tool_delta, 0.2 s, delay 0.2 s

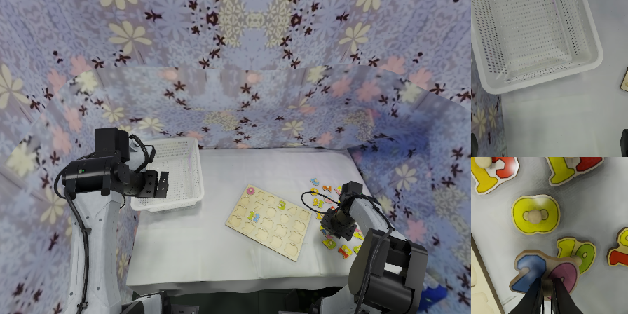R 375 780 322, 3 100 7, 78 2 -63, 9. L -227 519 340, 3 87 49, 100 -1 -3, 98. Camera 845, 2 75 66, 100 -3 0

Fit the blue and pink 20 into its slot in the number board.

R442463493501497477491 L500500500
